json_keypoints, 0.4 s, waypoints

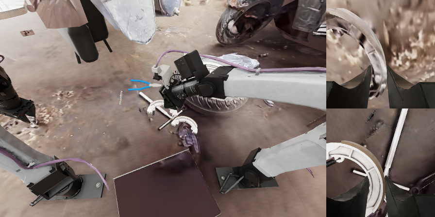R 271 -32 125, 38 61 -69, 86 -51 3, 24. L 260 560 57, -1 38 -93, 98 -19 -9, 23. Camera -81 10 551, 61 -5 -79, -5 -100 2
{"right": {"points": [225.0, -105.2, 208.2, 252.1, -20.8, 124.3, 289.7, -42.9, 125.6]}, "left": {"points": [260.9, 515.0, 168.4, 280.5, 555.9, 55.3, 238.6, 564.2, 59.2]}}

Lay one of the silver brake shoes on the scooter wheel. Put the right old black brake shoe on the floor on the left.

{"right": {"points": [241.4, -150.3, 230.4, 284.2, -68.7, 152.9, 301.2, -79.2, 153.9]}, "left": {"points": [250.5, 495.4, 192.0, 273.5, 539.6, 82.4, 254.4, 545.4, 82.5]}}
